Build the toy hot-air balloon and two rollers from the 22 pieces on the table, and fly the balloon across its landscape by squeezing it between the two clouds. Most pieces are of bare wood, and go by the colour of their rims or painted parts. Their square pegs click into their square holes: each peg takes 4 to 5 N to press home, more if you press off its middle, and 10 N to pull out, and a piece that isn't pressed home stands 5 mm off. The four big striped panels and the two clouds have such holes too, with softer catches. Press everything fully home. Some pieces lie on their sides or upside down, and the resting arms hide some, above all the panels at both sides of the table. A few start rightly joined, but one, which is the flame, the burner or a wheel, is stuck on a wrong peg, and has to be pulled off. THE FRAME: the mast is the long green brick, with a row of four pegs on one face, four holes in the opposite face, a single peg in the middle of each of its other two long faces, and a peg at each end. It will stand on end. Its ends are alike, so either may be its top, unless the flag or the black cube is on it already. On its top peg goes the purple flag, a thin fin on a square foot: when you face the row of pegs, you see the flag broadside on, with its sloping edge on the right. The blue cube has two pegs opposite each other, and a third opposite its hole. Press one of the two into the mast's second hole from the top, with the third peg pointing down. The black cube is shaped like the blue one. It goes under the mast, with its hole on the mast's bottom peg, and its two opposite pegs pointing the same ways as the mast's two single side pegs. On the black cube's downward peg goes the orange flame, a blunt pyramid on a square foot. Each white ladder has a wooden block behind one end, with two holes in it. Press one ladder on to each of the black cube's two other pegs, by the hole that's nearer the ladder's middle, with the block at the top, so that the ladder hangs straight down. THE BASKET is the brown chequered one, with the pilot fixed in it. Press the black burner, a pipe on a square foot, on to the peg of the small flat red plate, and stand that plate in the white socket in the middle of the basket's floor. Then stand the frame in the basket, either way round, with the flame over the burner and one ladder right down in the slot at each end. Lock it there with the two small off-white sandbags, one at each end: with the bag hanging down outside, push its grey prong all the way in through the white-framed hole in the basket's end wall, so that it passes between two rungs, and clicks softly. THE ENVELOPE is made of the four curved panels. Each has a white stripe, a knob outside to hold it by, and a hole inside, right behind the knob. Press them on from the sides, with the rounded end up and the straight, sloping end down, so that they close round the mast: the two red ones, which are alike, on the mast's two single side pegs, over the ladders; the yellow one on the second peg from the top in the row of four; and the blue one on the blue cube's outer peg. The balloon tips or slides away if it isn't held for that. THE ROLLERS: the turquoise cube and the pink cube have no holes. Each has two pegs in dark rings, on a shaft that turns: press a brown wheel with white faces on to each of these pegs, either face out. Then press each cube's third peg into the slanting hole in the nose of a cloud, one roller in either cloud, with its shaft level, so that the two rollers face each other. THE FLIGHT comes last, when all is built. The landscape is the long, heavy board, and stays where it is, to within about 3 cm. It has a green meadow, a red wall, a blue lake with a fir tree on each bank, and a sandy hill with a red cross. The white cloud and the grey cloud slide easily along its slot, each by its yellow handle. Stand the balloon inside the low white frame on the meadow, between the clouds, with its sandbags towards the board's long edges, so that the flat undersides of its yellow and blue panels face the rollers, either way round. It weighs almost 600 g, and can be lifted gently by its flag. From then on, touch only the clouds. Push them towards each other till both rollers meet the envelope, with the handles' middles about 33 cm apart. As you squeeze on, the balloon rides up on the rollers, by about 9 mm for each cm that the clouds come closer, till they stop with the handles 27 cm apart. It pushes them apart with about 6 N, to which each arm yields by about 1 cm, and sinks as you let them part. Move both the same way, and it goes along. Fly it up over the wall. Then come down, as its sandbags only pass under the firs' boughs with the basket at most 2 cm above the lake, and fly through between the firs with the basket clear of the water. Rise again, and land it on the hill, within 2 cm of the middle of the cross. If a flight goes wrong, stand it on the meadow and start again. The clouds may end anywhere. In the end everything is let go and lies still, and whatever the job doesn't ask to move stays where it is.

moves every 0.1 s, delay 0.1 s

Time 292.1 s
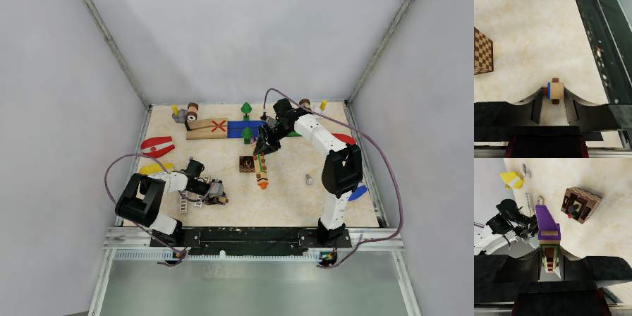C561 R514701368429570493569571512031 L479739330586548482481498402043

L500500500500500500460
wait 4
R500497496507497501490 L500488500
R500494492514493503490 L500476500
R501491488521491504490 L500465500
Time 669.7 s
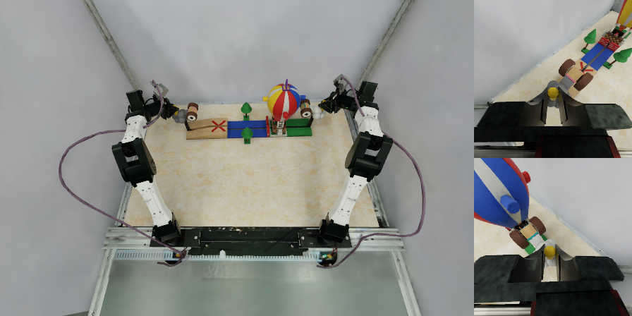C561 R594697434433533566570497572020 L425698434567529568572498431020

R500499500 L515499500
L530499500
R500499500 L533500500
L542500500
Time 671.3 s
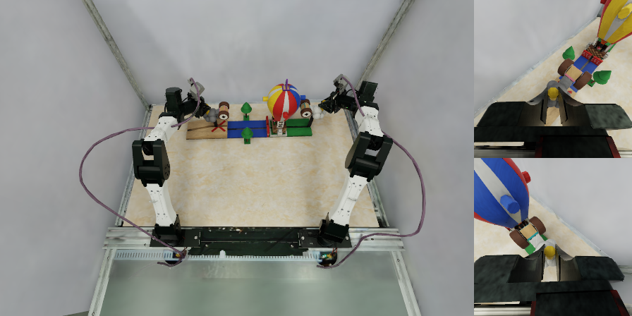C561 R594697434433533566569498572020 L466698434569530565569497428020

L536499501501496500500
L531499501501496500500
L536499501501497499500
L541499501
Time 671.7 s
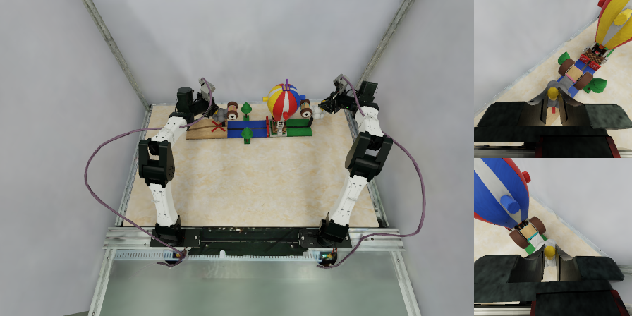C561 R594697434433533566569498572020 L476698434567531568571498430020

R499500500 L537499501
L542498501
L544499501
L538499501
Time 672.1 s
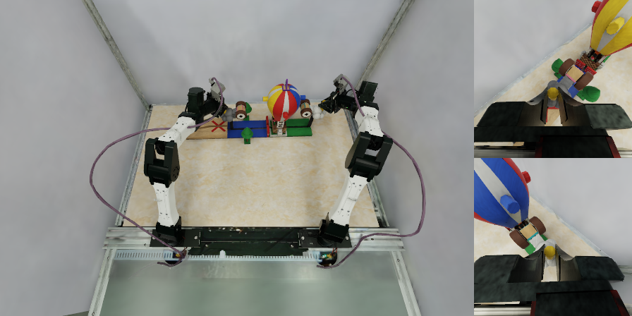C561 R594697434433533566569498572020 L487698434567531568572498430020

L540498502
L538498501
L537499502
L526499501
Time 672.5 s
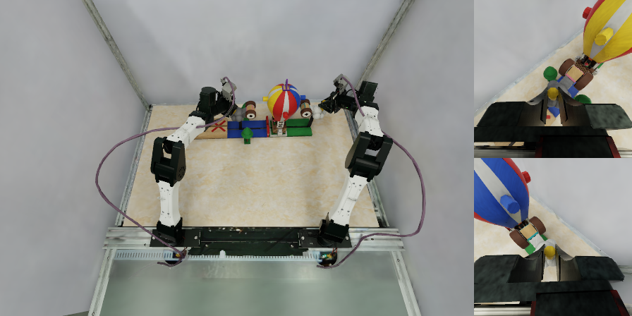C561 R594697434433533566569498572020 L499698434567531568572498430020

R496499500 L520499502
R492500500 L517499501
R489500500 L519498502
R487500499 L518498502
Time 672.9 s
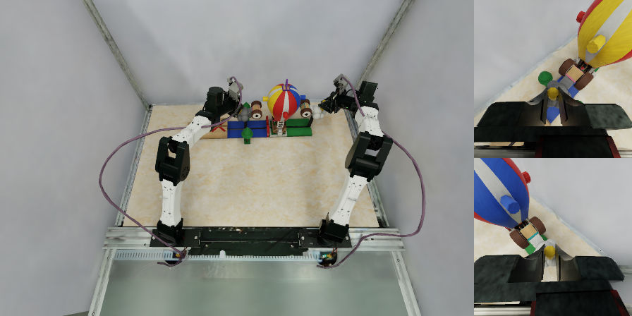C561 R594697434433533566570498572020 L504698434567531568571498430020

R485499499 L516498502
R487500500 L510499501
R488500500 L509499501
R489500500 L509499501
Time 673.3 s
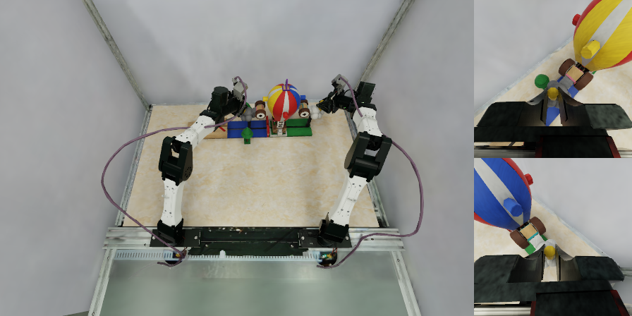C561 R591697434432532566569498572020 L507698433567531568571498430020

R489500499 L512499501
R488500499 L513498502
R490500499 L510499502
R493500500 L507499502
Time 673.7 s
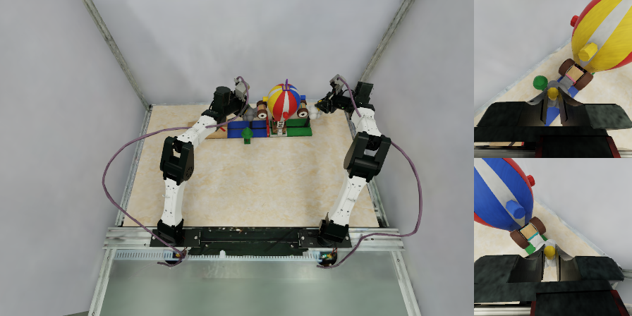C561 R589697434432532566569498572020 L510698433567531568571498430020

R495500500 L503499501
R496500500 L502499501
R496500500 L503499501
R496500500 L503499501
R496500500 L503499501
R498500500 L503499501
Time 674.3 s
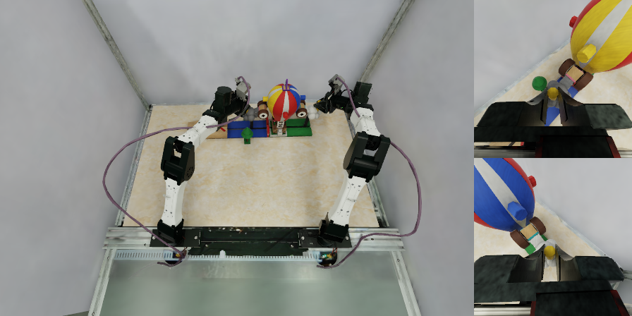C561 R588697434432532566569498573020 L510698433567531568571498430020

L503499501
R502500499 L502499501
R503500499 L502499501
R503499499 L502499501
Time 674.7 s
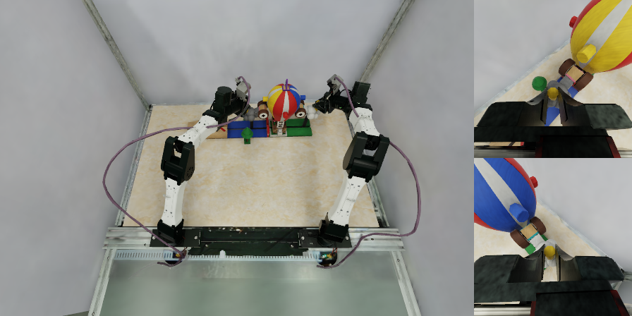C561 R587697434432532565569498573020 L511698433567531568572498430020

R503499499 L502499501
R503499499 L502499501
R503500499 L502499501
R503499499 L502499501
R503499499 L501499501
R503499499
R503499499
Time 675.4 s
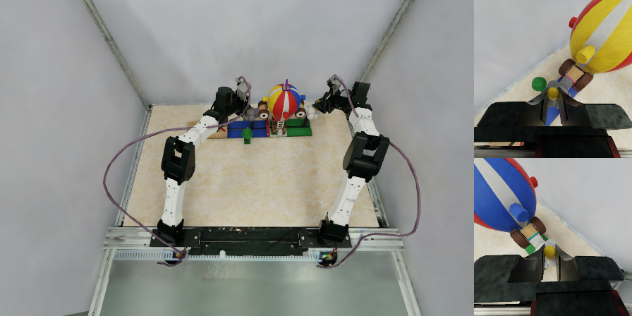C561 R587697434432532565569498573020 L511698433567530568572498430020

R503499499
R503499499
R503499499
R501500500 L501499501
R499500500 L502499500
R498499500 L504499500
R497499500 L505499500
R495499500 L506499500
R494499500 L506499500
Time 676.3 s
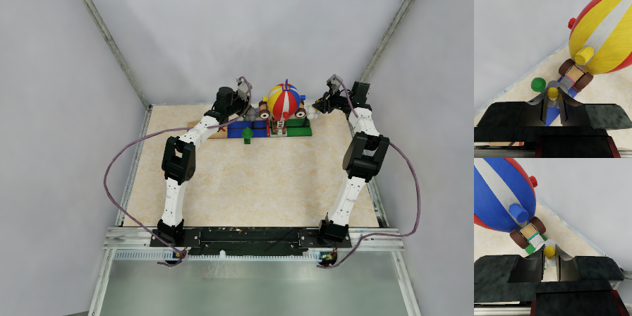C561 R587697434433533566569497572020 L512698433567530568572498430020

R493499500 L505499500
R492499500 L506499500
R490500500 L507499500
R488500499 L508499500
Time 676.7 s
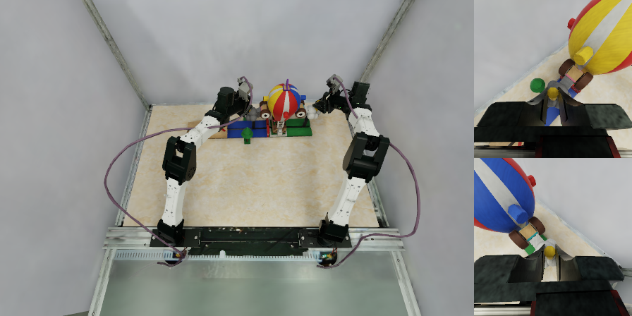C561 R587697434435534568571497570020 L513698433567530568572498430020

R486499499 L508499500
R484499499501497501500 L508499500
R483500499501496501500 L507499500
R483499499501496502500 L506499500
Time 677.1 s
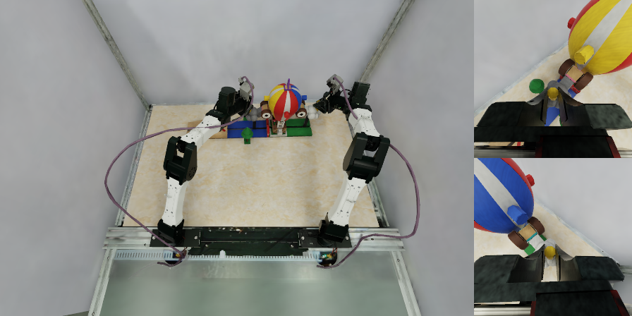C561 R588697435437534569573496568020 L514698433567530568572498430020

R482499499501495502500 L506499500
R482499499501495502500 L506499500
R482499499501494502500 L506499500
R482499499501494502500 L505499500
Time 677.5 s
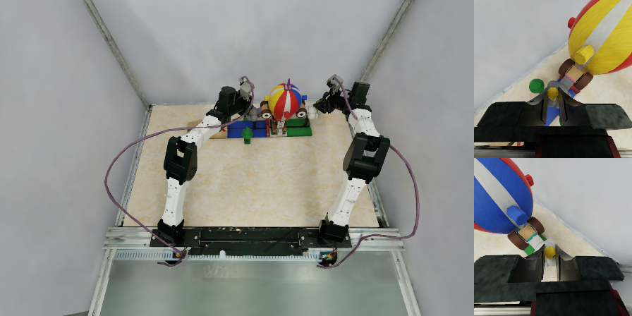C561 R588697435437534570573496568020 L514698433567531568572498431020

R482499499501494502500 L505499500
R482499499501494502500 L506499500
R482499499501494502500 L505499500
R483499499501494502500 L505499500
R483499499501495502500 L505499500
R484499499501495502500 L506499500
R485499499501495502500 L506499500
